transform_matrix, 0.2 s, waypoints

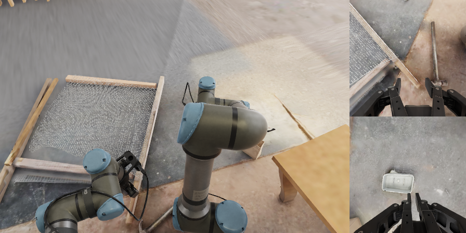R 506 -400 76, 0 0 -100, 98 20 0, 14. L 259 50 192, 9 -25 -96, -94 -35 0, 60. Camera -186 41 1107, 60 -24 -76, -37 -93 0
right matrix: -0.197 0.980 -0.001 0.506 0.980 0.197 -0.001 -0.400 -0.001 -0.002 -1.000 0.076; gripper: 0.014
left matrix: 0.334 -0.938 0.094 0.259 -0.905 -0.347 -0.246 0.050 0.264 -0.003 -0.965 0.192; gripper: 0.060

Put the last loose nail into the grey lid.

right matrix: -0.670 0.742 0.001 0.642 0.742 0.670 0.002 -0.404 0.001 0.002 -1.000 0.041
left matrix: 0.337 -0.938 0.088 0.259 -0.904 -0.348 -0.248 0.050 0.263 0.004 -0.965 0.192
